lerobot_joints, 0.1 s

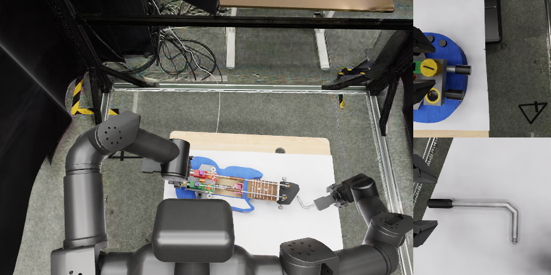R joints -32 -68 77 -58 30 -20 33, 290 -593 66, 6 -13 -99, 91 42 0, 54. L joints -101 9 -137 -106 -93 -46 2, 323 82 190, -3 2 -100, 100 -6 -3, 40. Camera 59 -16 1364, 36 -1 -93, 3 -100 2
{"right_j1.pos": -31.9, "right_j2.pos": -68.3, "right_j3.pos": 77.4, "right_j4.pos": -57.5, "right_j5.pos": 29.9, "right_j6.pos": -19.6, "right_j7.pos": 32.7, "right_grip.pos": 50, "left_j1.pos": -100.6, "left_j2.pos": 8.7, "left_j3.pos": -136.5, "left_j4.pos": -105.5, "left_j5.pos": -93.0, "left_j6.pos": -45.5, "left_j7.pos": 1.7, "left_grip.pos": 37}

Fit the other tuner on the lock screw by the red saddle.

{"right_j1.pos": -31.9, "right_j2.pos": -68.3, "right_j3.pos": 77.4, "right_j4.pos": -57.5, "right_j5.pos": 29.9, "right_j6.pos": -19.6, "right_j7.pos": 32.7, "right_grip.pos": 51, "left_j1.pos": -97.3, "left_j2.pos": 15.1, "left_j3.pos": -131.1, "left_j4.pos": -101.8, "left_j5.pos": -77.8, "left_j6.pos": -50.8, "left_j7.pos": -5.4, "left_grip.pos": 37}
